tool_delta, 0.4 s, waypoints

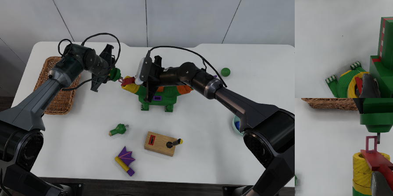R -49 632 386, -72 62 31, 24 -19 95, 18. L -159 631 421, 13 92 37, 35 -40 85, 42. Camera 855, -2 90 44, 100 3 0

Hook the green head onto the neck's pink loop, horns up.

R500500499500500500482 L500497502501499499458
